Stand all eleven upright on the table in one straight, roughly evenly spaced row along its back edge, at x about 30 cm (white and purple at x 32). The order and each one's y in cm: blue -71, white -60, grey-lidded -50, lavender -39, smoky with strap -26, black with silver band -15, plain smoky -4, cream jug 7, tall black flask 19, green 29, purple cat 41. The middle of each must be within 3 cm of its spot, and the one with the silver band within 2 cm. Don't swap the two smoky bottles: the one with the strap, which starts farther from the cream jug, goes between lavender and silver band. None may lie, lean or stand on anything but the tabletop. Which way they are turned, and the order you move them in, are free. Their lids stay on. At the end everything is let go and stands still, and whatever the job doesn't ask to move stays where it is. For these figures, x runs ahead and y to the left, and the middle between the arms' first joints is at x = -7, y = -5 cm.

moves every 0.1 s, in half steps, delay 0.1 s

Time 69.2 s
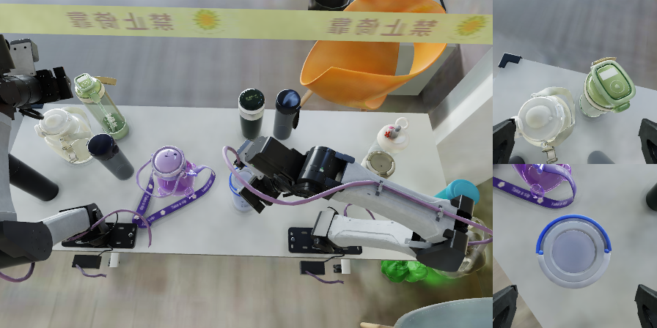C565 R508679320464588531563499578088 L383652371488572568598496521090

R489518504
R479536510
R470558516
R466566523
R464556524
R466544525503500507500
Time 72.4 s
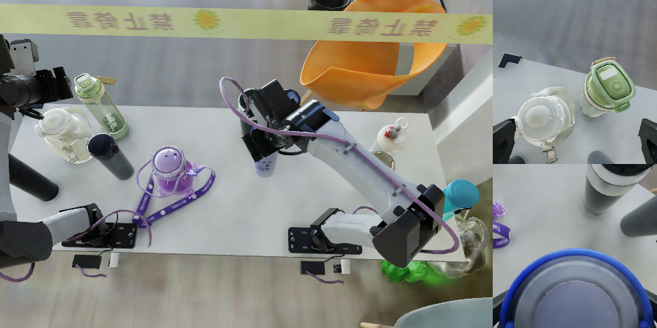C565 R516678349481591536587499549080 L383652371488572569598496521090

R549450538513512507490
R549448530515508507490
R555450527515508507490
R570450526515512507490
R556452523517510506490
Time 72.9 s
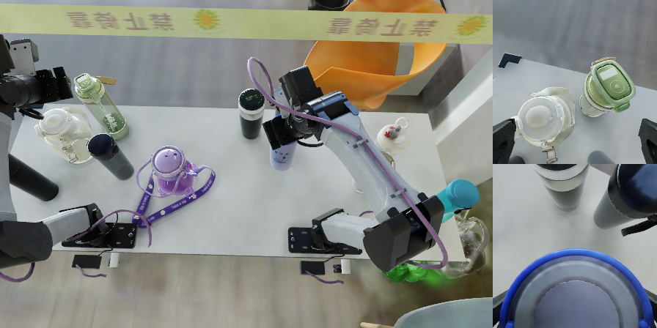C565 R531678355487592538593499536080 L383652371488572569598496521090

R552456522515508506490
R556458525515508506490
R569462530515512507490
R553462527516510504490
R547466536516508504490
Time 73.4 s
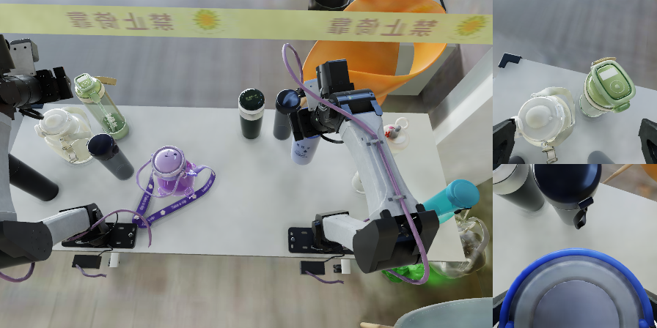C565 R546677358492591540597499524080 L383652371488572569598496521090

R546470548516510504490
R560472561516518504490
R546466558518514502490
R535464572520514501490
R532466583522516501490
